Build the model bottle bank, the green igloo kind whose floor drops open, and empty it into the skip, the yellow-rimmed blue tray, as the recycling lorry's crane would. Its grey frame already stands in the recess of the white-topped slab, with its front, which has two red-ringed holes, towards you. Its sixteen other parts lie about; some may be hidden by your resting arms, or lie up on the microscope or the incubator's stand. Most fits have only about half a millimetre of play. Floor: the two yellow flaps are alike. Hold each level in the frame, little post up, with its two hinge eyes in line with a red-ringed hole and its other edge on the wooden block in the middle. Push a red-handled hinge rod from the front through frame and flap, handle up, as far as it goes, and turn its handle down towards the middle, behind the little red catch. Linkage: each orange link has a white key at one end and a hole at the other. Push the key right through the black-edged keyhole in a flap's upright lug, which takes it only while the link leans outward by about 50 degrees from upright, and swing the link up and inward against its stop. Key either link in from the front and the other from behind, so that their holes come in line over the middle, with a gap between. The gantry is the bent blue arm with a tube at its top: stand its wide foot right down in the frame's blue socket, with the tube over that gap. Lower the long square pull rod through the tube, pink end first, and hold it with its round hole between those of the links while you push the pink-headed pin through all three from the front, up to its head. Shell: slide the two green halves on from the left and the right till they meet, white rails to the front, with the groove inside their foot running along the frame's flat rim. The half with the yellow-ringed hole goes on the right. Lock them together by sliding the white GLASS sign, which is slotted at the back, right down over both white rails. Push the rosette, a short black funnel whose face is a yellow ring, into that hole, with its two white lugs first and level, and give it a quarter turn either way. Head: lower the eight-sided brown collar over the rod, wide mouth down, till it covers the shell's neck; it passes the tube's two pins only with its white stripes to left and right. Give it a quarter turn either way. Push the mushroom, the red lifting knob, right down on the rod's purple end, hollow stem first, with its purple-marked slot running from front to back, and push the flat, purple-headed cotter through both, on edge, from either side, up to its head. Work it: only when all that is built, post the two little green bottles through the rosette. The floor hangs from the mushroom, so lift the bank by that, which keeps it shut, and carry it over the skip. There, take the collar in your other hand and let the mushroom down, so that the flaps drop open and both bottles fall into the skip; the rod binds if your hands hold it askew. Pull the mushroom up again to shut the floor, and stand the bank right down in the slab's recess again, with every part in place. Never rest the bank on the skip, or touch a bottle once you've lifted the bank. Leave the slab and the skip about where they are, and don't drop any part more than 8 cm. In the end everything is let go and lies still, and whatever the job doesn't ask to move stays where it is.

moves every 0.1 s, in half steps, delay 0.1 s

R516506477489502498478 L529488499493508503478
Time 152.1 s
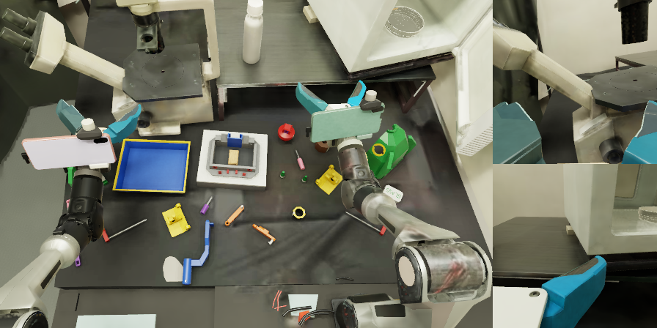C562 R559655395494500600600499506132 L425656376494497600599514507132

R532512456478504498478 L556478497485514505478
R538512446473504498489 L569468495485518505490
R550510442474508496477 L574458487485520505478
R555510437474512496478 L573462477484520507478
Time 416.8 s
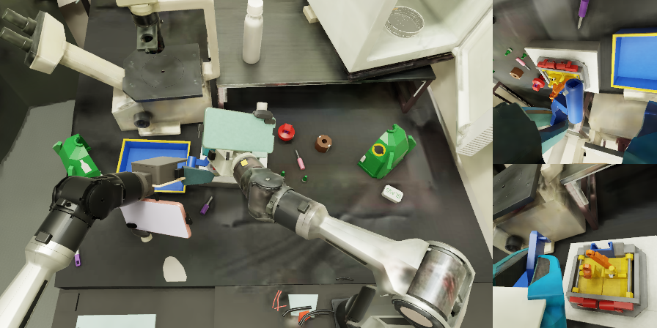C562 R489668362471557577592539506007 L478672339539577550408531524018

L503498499501500498483
hold
hold
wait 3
R497500501500500500514
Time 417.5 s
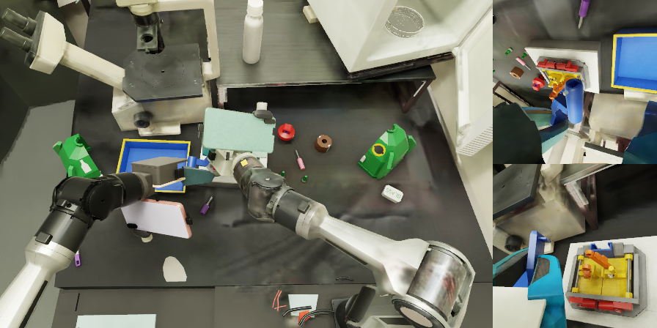C562 R489668362471557577592539506007 L478672339539577550408531524018

R499502502500500500513
R500502500500500500508
R503506499 L500496500
R506506501 L499496502
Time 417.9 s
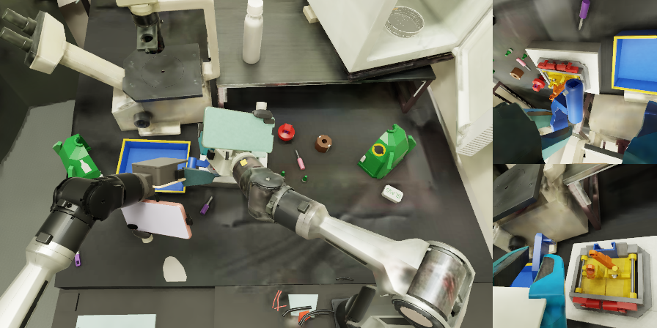C562 R488668362469557577591540506019 L478672339539577550408532524018

R506506501 L500496500
R511498490 L499496502
R515490479 L499496502
R519484469 L500496500
R520482463 L500496500
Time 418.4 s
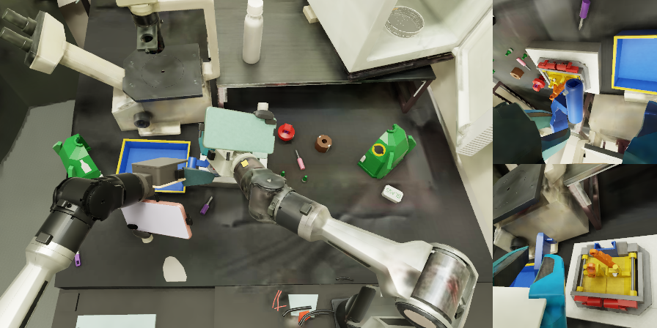C562 R489666360469556577591541506020 L478672339539577550408532524018

R517492473
R510502483
R510510492499498494500
R512514496500500493500
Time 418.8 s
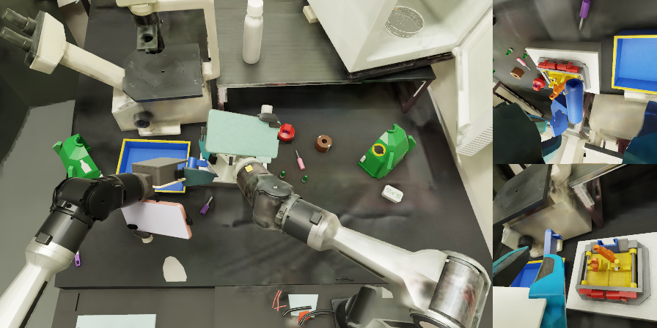C562 R489662357468556577590542506020 L478672339539577550408532524018

R513516498500500493500
R513516498500500493500
R513516501500500493500
R513514501500500493500
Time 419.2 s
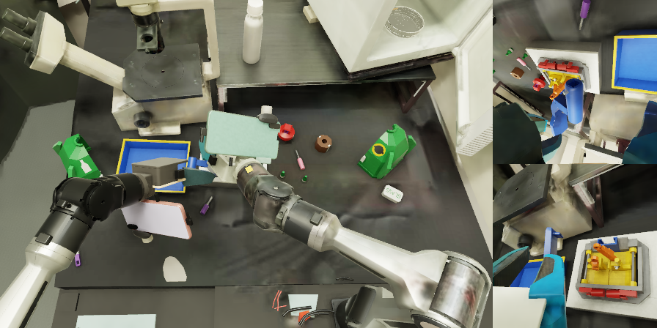C562 R489662356468556577590542507020 L478672339539577550408532524018

R512512500500500493500
R510512499500500493500
R512512500500500493500
R512514500500500493500
R512512500500500493500
R512512500500500493500
R512512500500500493500
R512512500500500493500
R512512500500500493500
R512512500
R511512502
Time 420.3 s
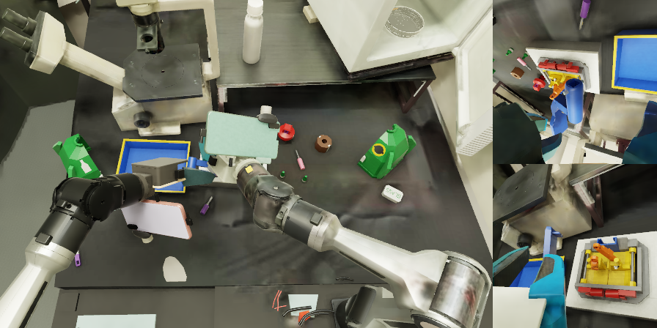C562 R489662356468556576591542507020 L478672339539577550408532524018

R535544477503504483500 L490500489508508510490
R559576450507504469500 L480502479516514519490
R568606436509508466500 L463506468528524534490
R565614439511512467500 L454512465537530546490
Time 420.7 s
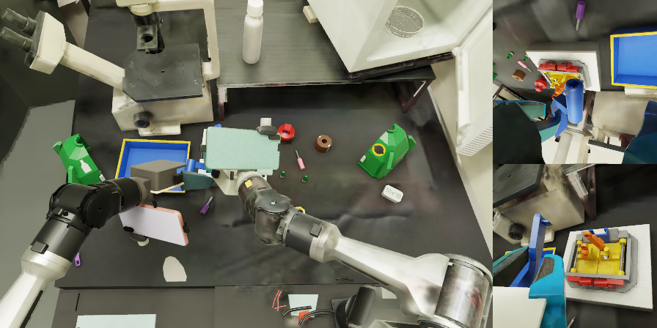C562 R492669350471557577593535510020 L477672336538577551408525531018

R553620448518516467500 L442492483551536555490
R553626460525518464500 L437472503562540559490
R548600480531512458500 L438448525570540562490
R549572497535506454500 L443426543576540560490
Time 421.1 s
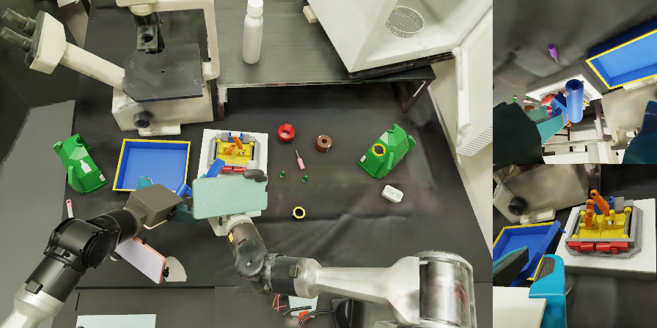C562 R487680337472550582594530514021 L470680326528578556417490555018

R547544508538496446500 L455402562578544564490
R544536506540486435500 L458392573580548573490
R550550503528488435500 L464382581581552583490
R553568497516490435495 L468378586580552591490
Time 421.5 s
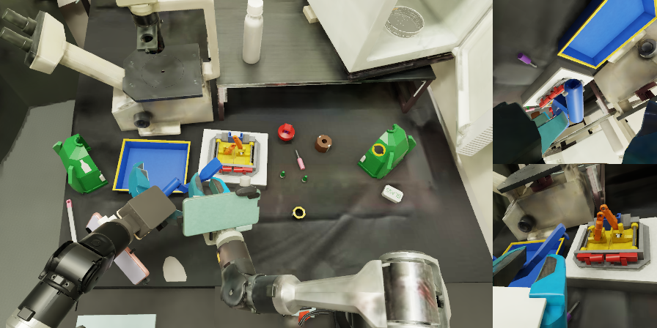C562 R485675338474534590594529516026 L466675330524566571437455563019

R552584492507490436494 L475372590580552599490
R548596487502486431494 L482364594583552605490
R547606482500484427494 L492356601584554612490
R533566492500494458500 L517378588570548597490
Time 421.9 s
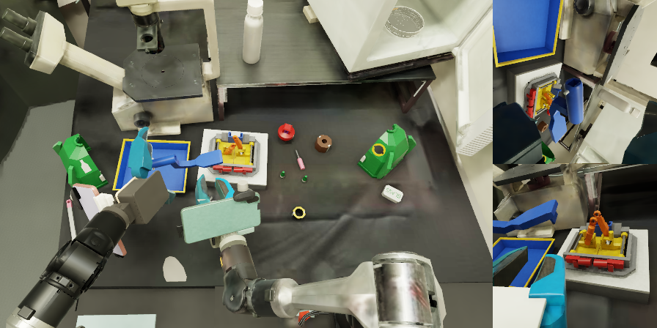C562 R489681337478535591597510520022 L463659343520545587485414548019

R514514504504500486500 L537420577552542584490
R512504507506500490500 L546436575550540580490
R500500500500500500500 L500500500500500500490
L500500500500500500490
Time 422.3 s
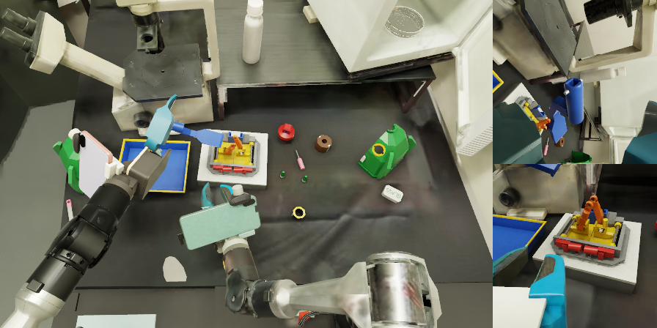C562 R491686336479538590597503522022 L468645355526527593535408517018

L493510500494496494490
R505496503 L500510507499502506490
R507494504 L500508507
R506494506 L500506507
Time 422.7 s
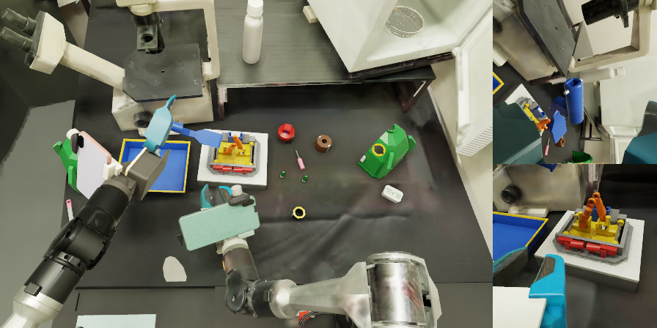C562 R490687335478539589597503523022 L468645353526528592534408519018

R504496505 L498504508
R502498501500500500500 L498504508
R500500500 L498504508
L499502509
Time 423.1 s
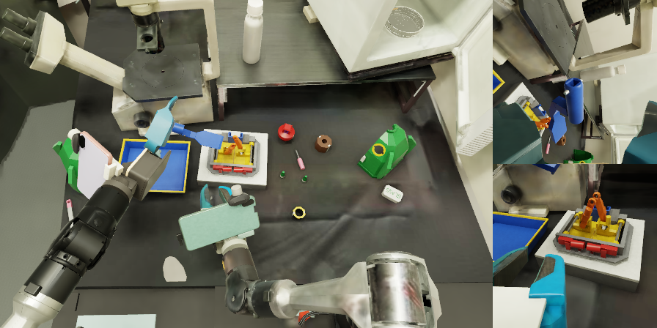C562 R490687335477539589597504523022 L468645353526529592534408519018

R503498502 L499502509
R503498502 L498502508
R505498503 L498502508
R505496503 L498502508
R504496505 L496502510
R504496505 L496502510
R505498503 L496502510
R503496502 L498502508
R505496503 L498502508
R504496505 L498502508
R504496505 L498502508
R504496505 L496502510
R505496503 L495502509
R505496503 L496502507
R505496503 L501500503500500500490
R504496505 L502500501
R504496505
R505496503
R503496502
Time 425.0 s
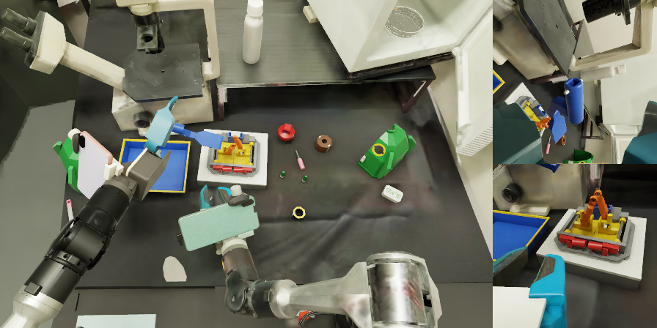C562 R489687335477540589597504523022 L468645353526529592535408519018

R505496503
R504496505
R504496505
R505496503
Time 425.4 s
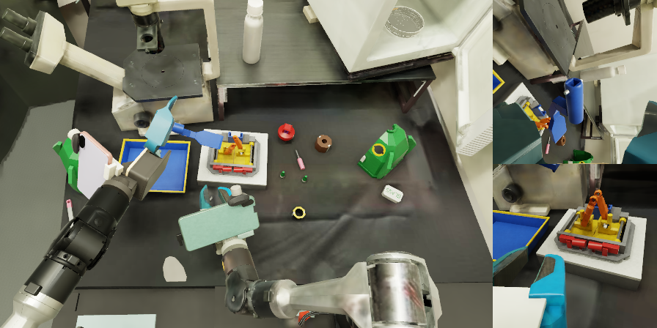C562 R489687335477540589597504523022 L468645353526529592534408519018

R503496502
R502496504
R504496505
R505496503
R505498503
R505498503
R505498503
R505498503 L514490511506508509490
R505498503 L526480523516516517490
R505496503 L544454539531528526490
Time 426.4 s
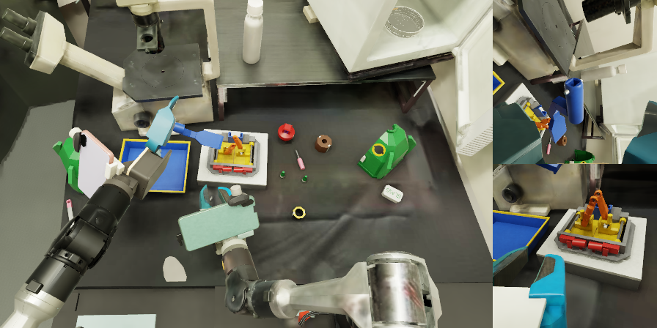C562 R489687335477540589597504523022 L469645354527528592537409517018

R505498503 L557434549542534531490
R503498502 L565414559556540539490
L572402558564544542490
L579412546567548548490
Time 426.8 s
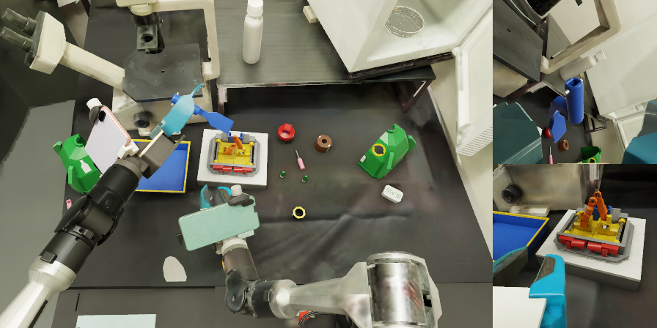C562 R489687335477540589597504523022 L478636364540513591554417488018

L580426535568546549490
L578474518561546557490
L578516506555544564490
L571564495545542572490
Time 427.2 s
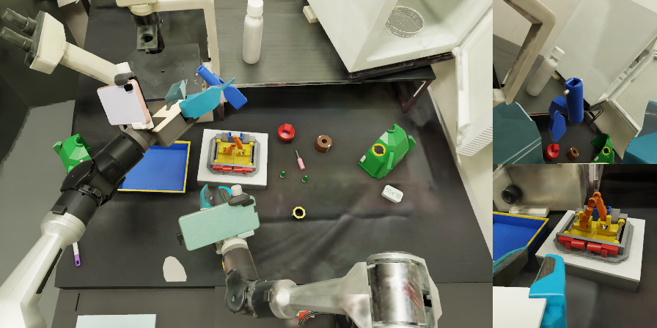C562 R490687335478539589597504523022 L492627370563498578564445447018

L564596488540540576490
L545604483533534569490
L532602482530528563490
L516580486522520549490
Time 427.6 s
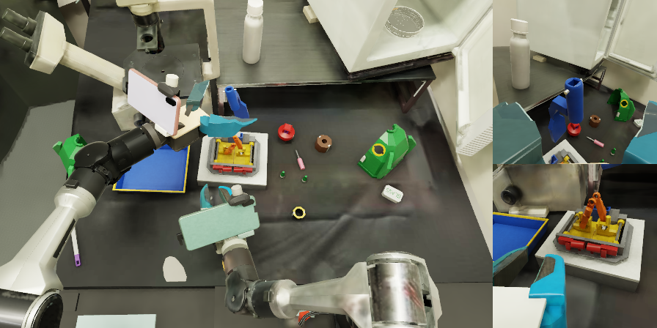C562 R490686335478539589597504523022 L502643368578512561562484424018

L508558491517516537490
L503536495511508521490
L501522498508504510490
L499518502505500503490
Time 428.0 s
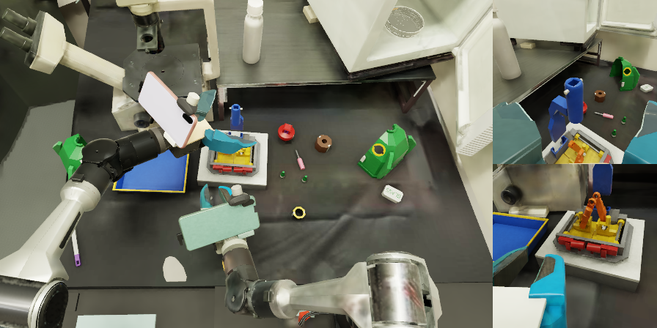C562 R490686335478539589597504523022 L504653366580523555556502417018

L497522501
L497518501
L497512501
L497506501
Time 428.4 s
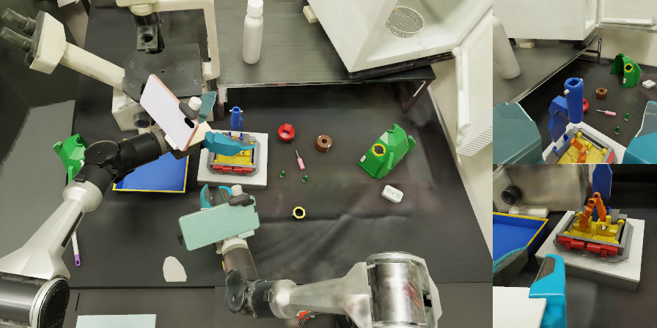C562 R490686335478539589597504523022 L504655366580523555556504417018

L498504499
L498504499
L497504501
L498506499
L498506499
L497506501
L498504499
L498504499
L497504501
L498504499
L497512498
L498518496
L498518496
L498516496
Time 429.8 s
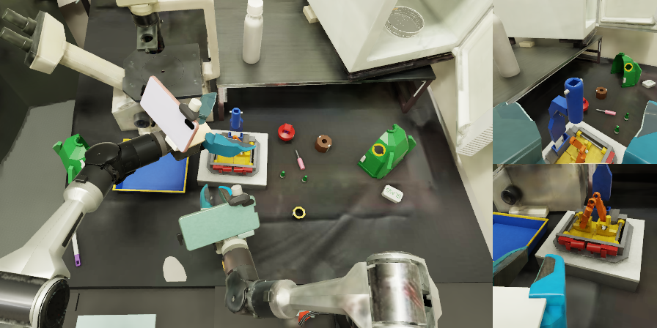C562 R490686335478539589597504523022 L504656366580523555556504417018

L498514499
L498514499
L498514499
L498514499
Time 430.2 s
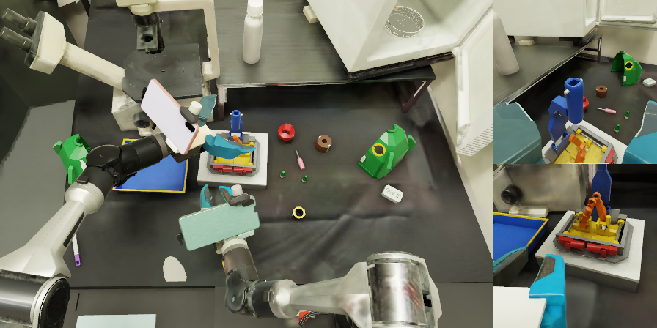C562 R490686335478539589597504523022 L504658366580523555556504417018

L498514499
L498510499
L498508499
L498506499
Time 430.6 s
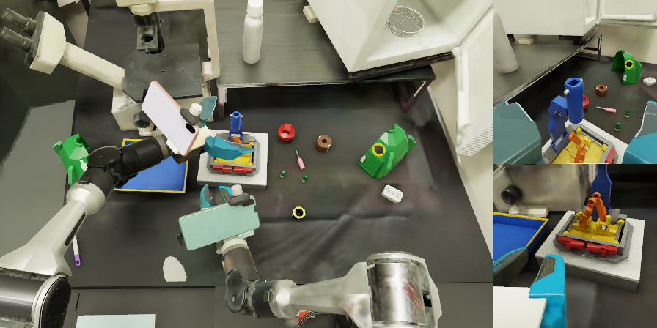C562 R490686335478539589597504523022 L504659366580523555556504417018

L498506499
L498506499
L497506498
L498504499
L498504499
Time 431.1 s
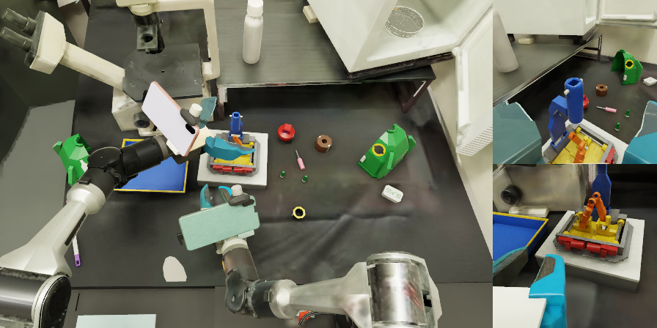C562 R490686335478539589597504523022 L504660366580523555556504417018

hold
hold
hold
hold
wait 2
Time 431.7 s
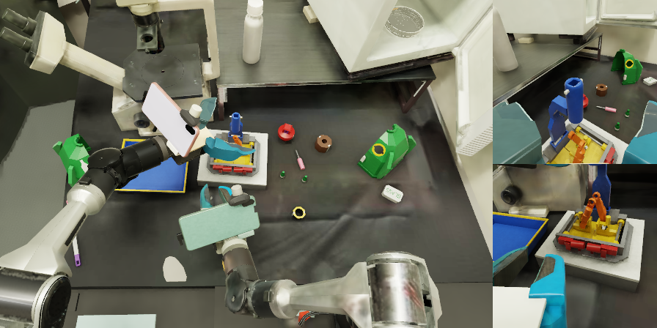C562 R490686335478539589597504523022 L504660366580523555556503417018

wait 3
L500498500
L499496502
L499500502
L499502502
L497506501
L497508501
L500512500
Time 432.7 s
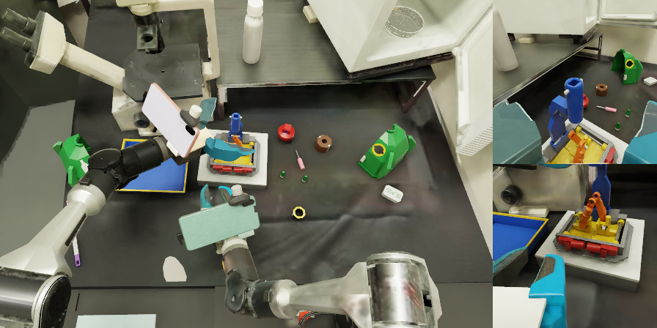C562 R490686335478539589597504523022 L504660366580523556556504417018

L499512502
L499508502
L500504500
hold
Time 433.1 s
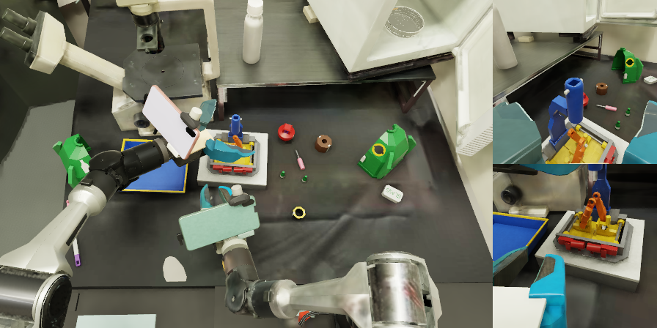C562 R490686335478539589597504523022 L504662366580523556556504417018

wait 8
L499512502
L499520502
L499528502
L499536502
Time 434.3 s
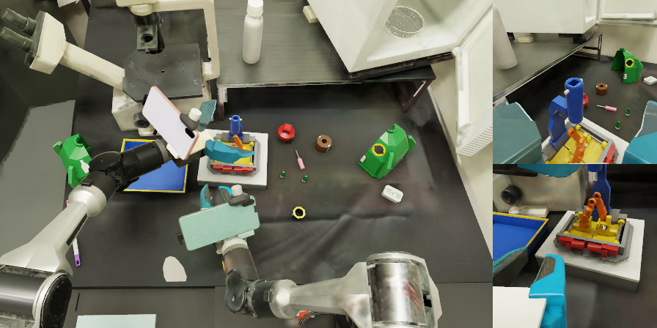C562 R490686335478539589597504523022 L504662366580521556556504417018

L501542503
L501544503
L498536503498500503490
L499520502
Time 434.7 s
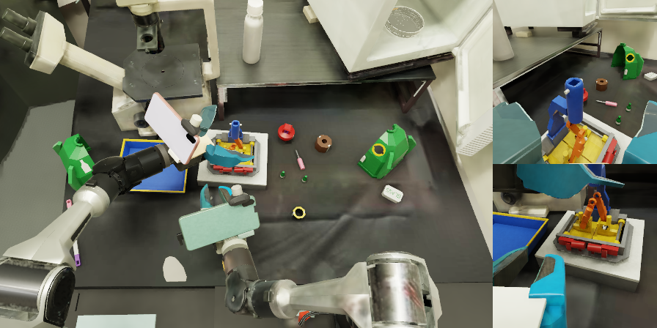C562 R490686335478539589597504523022 L504668366580522555556503417018

L499518502
L500516500
L500512500
L500508500
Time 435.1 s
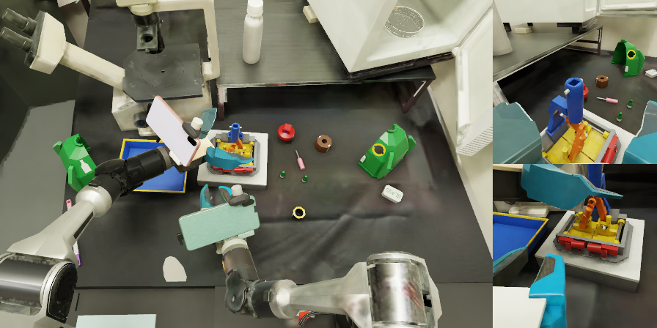C562 R490686335478539589597504523022 L504670366580523555556503417018

L500504500
hold
hold
L500502500502500501514
L500502500502500501511
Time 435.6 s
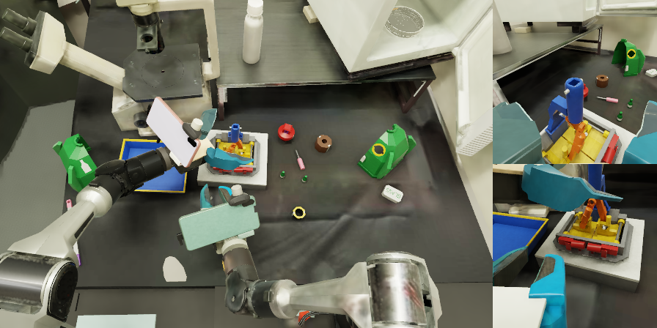C562 R490686335478539589597504523022 L504671366580522555556503417019

L499502502500500500508
hold
hold
hold
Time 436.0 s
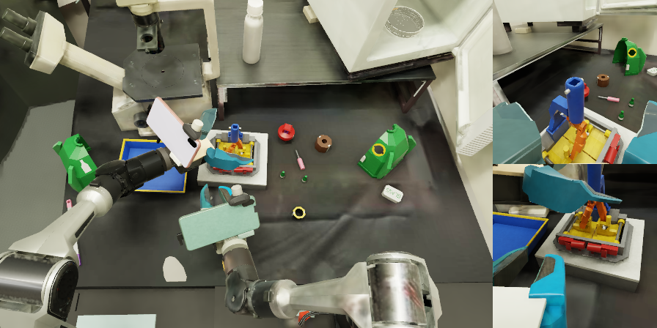C562 R490686335478539589597504523022 L504671366580522555556505417029

L499496497
L499492497
L501490498
L501486498
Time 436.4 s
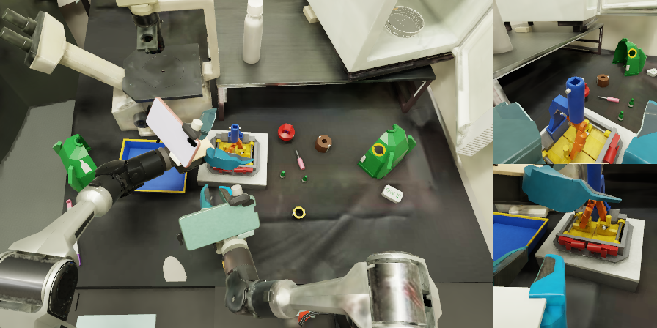C562 R490686335478539589597504523022 L504671366580522555556503417029

L501486498
L500486500
L500484500
L499484502
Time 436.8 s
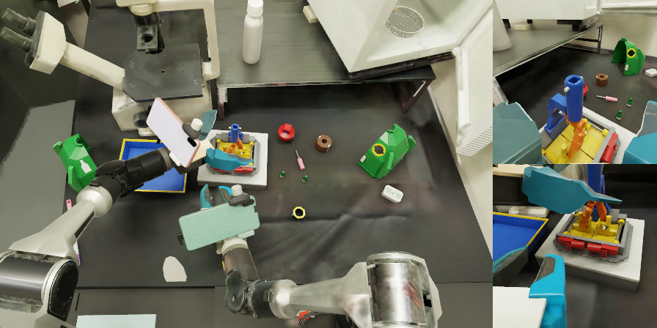C562 R490686335478539589597504523022 L504672366580523555556502417029

L499484502
L499484502
L499484502
L499484502
L499484502
L499488502
L499494502
hold
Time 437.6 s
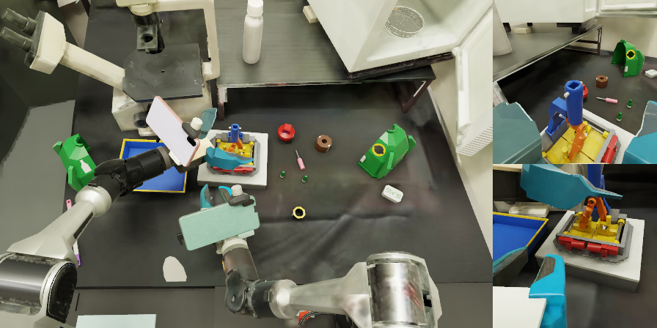C562 R490686335478539589597504523022 L504670366581522555556503417029

hold
L494498499
L487496494
L483496490
L485498486
L487504483
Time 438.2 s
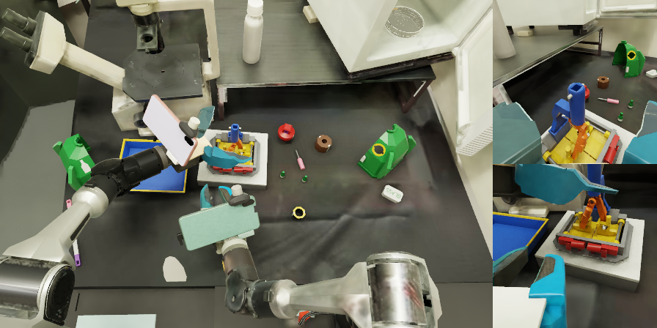C562 R490686335478539589597504523022 L502668366580522556556505417029

L488508481
L489508479
L490506482
L495508485
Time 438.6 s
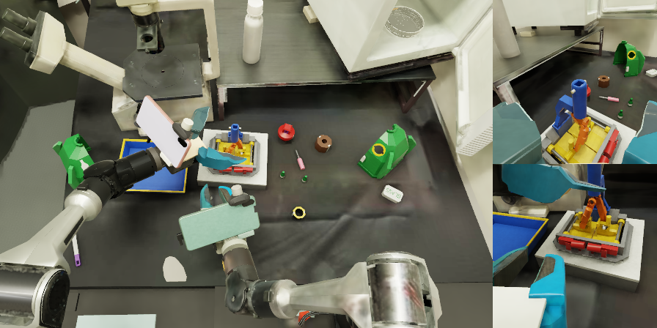C562 R490686335478539589597504523022 L499667364580522556557505418029

L500510488
L502510489
L504510490
L504510490
L504510490
L504510490
L502510492
L502510492
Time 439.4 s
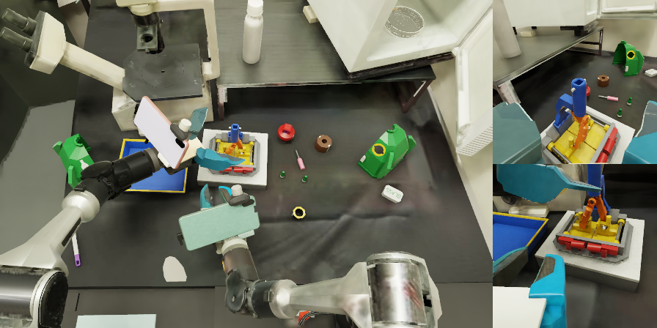C562 R490686335478539589597504523022 L499667364580522556556505418029

L502508492
L501506494
L501506494
L501506494
L501506494
L501506494
L500506496
L502506497
L502504497
L501504498
L501504498
L502504497
L501504498
L501504498
L501504498
L502504497
L502504497
L501504498
L501504498
hold
R514496508495510511500 L494492487491494492500
R527494517490520520500 L488482478480486483500
